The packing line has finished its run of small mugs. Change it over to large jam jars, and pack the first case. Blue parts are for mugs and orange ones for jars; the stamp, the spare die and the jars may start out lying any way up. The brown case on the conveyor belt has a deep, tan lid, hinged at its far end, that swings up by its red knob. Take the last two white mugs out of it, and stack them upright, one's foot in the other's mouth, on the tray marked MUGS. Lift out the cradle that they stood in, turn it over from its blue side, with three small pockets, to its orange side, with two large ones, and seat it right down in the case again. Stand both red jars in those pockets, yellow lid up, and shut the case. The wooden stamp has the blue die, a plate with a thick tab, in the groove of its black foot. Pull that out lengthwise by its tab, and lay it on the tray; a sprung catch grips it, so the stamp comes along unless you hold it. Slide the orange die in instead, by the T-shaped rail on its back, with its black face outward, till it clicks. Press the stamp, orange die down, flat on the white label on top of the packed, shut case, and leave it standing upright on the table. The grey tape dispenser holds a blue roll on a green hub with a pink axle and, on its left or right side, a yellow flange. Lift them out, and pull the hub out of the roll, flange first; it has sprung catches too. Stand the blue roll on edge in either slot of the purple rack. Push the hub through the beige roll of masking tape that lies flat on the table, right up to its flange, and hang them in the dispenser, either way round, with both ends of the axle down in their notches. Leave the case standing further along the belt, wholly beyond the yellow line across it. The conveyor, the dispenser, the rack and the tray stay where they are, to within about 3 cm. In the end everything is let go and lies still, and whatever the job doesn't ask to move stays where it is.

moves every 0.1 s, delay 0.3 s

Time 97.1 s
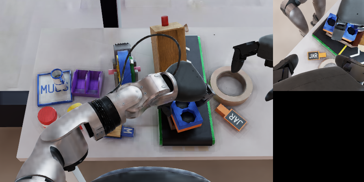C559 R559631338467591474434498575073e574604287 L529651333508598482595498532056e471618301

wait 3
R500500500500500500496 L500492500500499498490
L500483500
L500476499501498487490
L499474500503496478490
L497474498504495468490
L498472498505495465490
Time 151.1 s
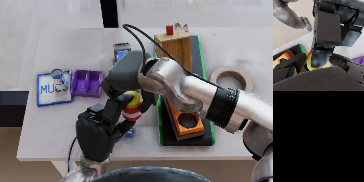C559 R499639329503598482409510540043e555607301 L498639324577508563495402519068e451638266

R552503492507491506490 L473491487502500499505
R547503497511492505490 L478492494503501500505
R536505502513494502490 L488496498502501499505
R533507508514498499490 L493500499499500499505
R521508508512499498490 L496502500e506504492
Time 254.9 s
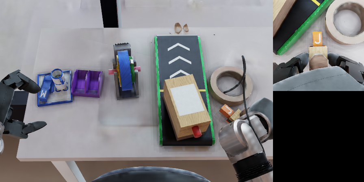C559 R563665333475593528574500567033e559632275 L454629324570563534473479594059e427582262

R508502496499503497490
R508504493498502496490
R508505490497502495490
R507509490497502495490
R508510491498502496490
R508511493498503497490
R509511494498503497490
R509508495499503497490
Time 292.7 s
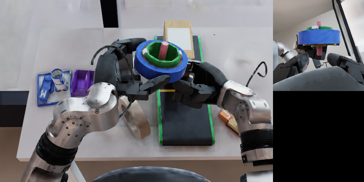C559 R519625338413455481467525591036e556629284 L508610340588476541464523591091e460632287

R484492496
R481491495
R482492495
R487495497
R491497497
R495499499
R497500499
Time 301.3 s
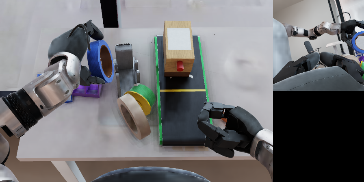C559 R531634315403476489482529594000e567631258 L483635357566572523493475597090e442608295

L489510505502501512490
L490504505502499507490
L490500505502498504490
L490498504502497503490
L490498504502496502490
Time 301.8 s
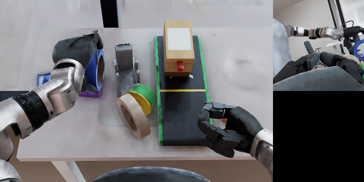C559 R532634315403476489482529594000e567631258 L480644358549585519509473596090e444608297

L490498504502496502490
L490498504502496502490
L491498504501496502490
L491499504501496502490
L491499504501497502490
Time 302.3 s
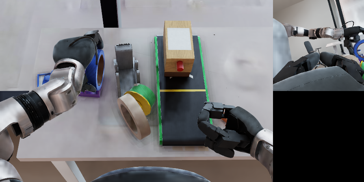C559 R532634315403476489482529594000e567631258 L480644358548585520510473596090e444608297

L491498504502497502490
L491499503501497502490
L490498503501496502490
L491499503501496502490
L491498503501497502490
L490498504502497502490
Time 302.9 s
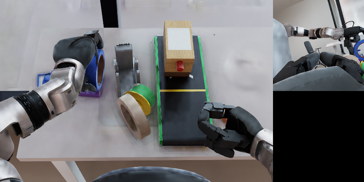C559 R532634315403476489482529594000e567631258 L480644358548585520509473596090e444608297

L491499504502497502490
L491498504502496502490
L489499504501496502490
L490499503501496502490
L491499503501497502490
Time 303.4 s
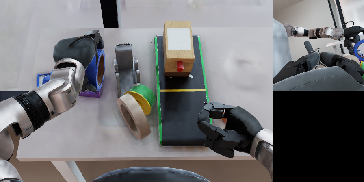C559 R532634315403476489482529594000e567631258 L481644358548585519510473596090e444608297

L491498503501496502490
L490499503501496502490
L490499503501497502490
L490498504501497502490
L490499504501497502490
L490499504502496502490
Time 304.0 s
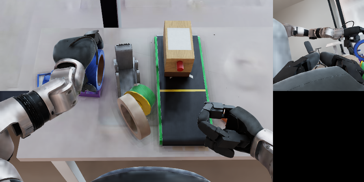C559 R532634315403476489482529594000e567631258 L480644358548585520509473596090e444608297

L490499504502496502490
L488497505502495503490
L487496505502494503490
L486495506503494503490
L487494506503494502490
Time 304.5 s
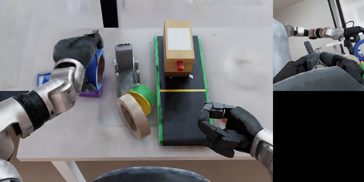C559 R532634315403476489482529594000e567631258 L480644358548585520510473596090e444608297

L488494506503495502490
L489495506503495502490
L490495505502496502490
L490495505502496502490
L490495505502496501490
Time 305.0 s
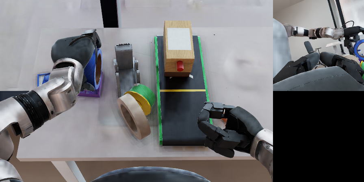C559 R532634315403476489482529594000e567631258 L479644358547586521508472596090e444608297

L490496505502496501490
L490495505502496501490
L490496505502496502490
L490496504502496502490
L490496504502496502490
L491496505502497501490
L491496505502497501490
L491496505502496501490
L490496504502496502490
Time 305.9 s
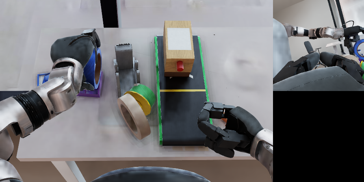C559 R532634315403476489482529594000e567631258 L479644359547586522507472596090e444608297

L490496504502496502490
L491496504502497502490
L491496504502496502490
L491496504502496502490
L491496505502496502490
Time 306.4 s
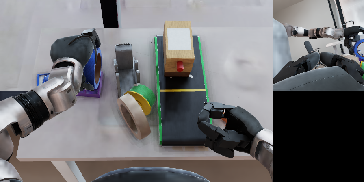C559 R532634315403476489482529594000e567631258 L479644359547586522507472596090e444608297

L491496505502497501490
L491496505502497501490
L491496504502497501490
L490496504502496502490
L491496504502496502490
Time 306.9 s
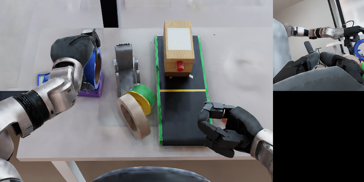C559 R532634315403476489482529594000e567631258 L479644359547586522507472596090e444608297

L489496506502495501490
L487495507503495501490
L487494508503495501490
L487494507503495501490
L488495506502495501490
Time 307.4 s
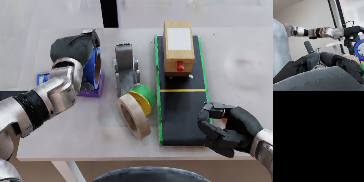C559 R532634315403476489482529594000e567631258 L478644359546586522507472596090e444608297

L489495505502496501490
L489496505502496501490
L490496504502496501490
L490496504502496501490
L490496504502496501490
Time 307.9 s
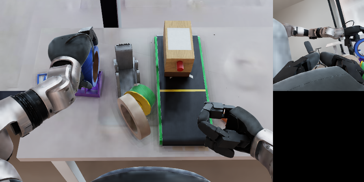C559 R532634315403476489482529594000e567631258 L478643360547585523506471595090e444608297

L490496504502496501490
L490496504502496501490
L490497504502496501490
L491497504502496501490
L492498503501497501490
L493499502501497501490
L494499502
L494499502
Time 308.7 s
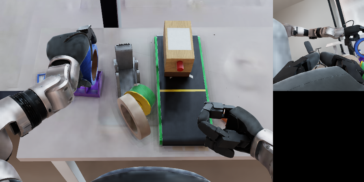C559 R532634315403476489482529594000e567631258 L477643360547585525505470595090e444608297

L494499502
L495498502
L495498502
L495499502
L494499502
L494499502
L494499502
L494498502
L495503502
L497507501500499501490
L497511501
L497512501
L496514501
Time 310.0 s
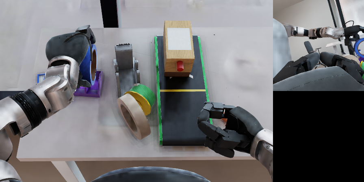C559 R532634315403476489482529594000e567631258 L476643360546585525504470595090e444608297

L496514501
L496513501
L496512501
L496510501
L496508501
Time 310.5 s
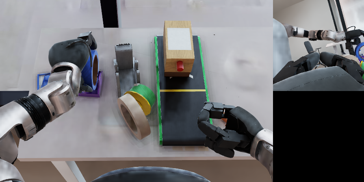C559 R532634315403476489482529594000e567631258 L477649360547585525504470595090e445611296

L496505501
L496503501
L497502501
L496502500
L496501500
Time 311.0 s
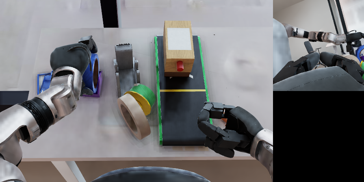C559 R532634315403476489482529594000e567631258 L476652360547585525503470595090e447613296

L496501500
L497501500
L497501500
L496501500
L497501501
L496501501
L496501501
L497501500
L496501500
L496501500
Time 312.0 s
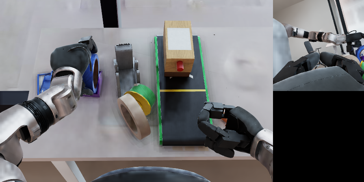C559 R532634315403476489482529594000e567631258 L477652360547585525503470595090e447613296

L496501500500499502514
L496501500500499502508
L496501500500499502507
L496501500
L496501500
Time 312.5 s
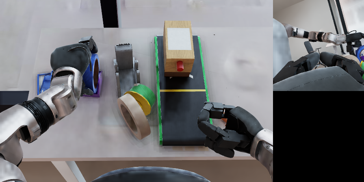C559 R532634315403476489482529594000e567631258 L477652360547585525503470595090e447613296

L497500500
L498500500
hold
hold
hold
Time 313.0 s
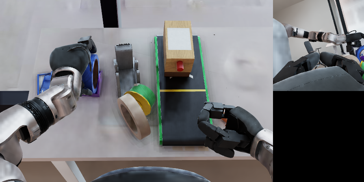C559 R532634315403476489482529594000e567631258 L476652360546585526503470595090e446613296

L497495497
L495489493
L503483491499504496500
L513479491498509491500
L526475487495519488500
L534471483494526487500
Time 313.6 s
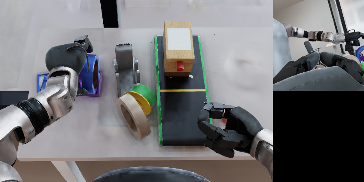C559 R532634315403476489482529594000e567631258 L474650359544586526504469595090e444611295

L538475478491532490500
L538481474490534493500
L533489472488535497500
L528495471487535500500
L523499473488532502500
